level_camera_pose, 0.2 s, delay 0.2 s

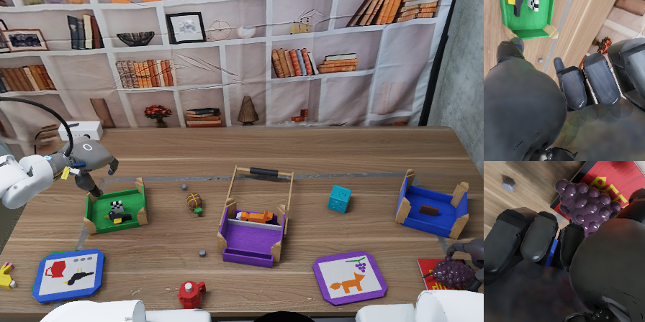R 551 916 554, 0 100 0, -4 0 -100, 93, tips -74 -111 230, -75 -224 228, -28 -136 138, -7 -141 132, 7 -152 120. L -361 736 716, -22 93 28, 25 -23 94, 50, tips -70 137 222, -70 198 222, -32 148 126, -15 158 120, 5 162 111. Camera 963, -1 68 73, 100 1 0
R638729388500600500496500400093t500500500i500500500m500500500r500500500l500500500 L410684429478593528525477594050t500500500i500500500m500500500r500500500l500500500

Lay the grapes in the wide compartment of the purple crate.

R638730389500600500496500400039t508480503i507518504 L410684429478593528525477594052
